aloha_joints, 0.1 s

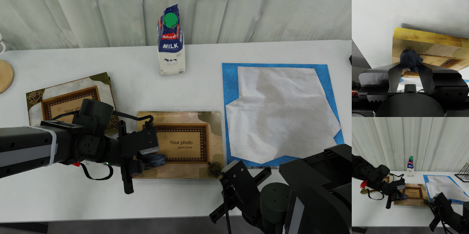R joints 19 136 21 85 -17 -9, 327 -91 39, 69 56 -47, -63 78 0, 0. L joints -13 122 60 -12 33 59, 351 77 52, 8 -62 -78, 97 22 -7, 26. Camera 152 -5 702, 44 3 -90, 3 -100 -2
[-0.220, 2.130, 1.052, -0.218, 0.580, 1.030, 0.31, 0.331, 2.366, 0.368, 1.490, -0.297, -0.164, 0.00]

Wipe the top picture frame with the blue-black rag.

[-0.284, 2.165, 1.069, -0.199, 0.558, 0.968, 0.00, 0.334, 2.368, 0.364, 1.432, -0.282, -0.166, 0.00]
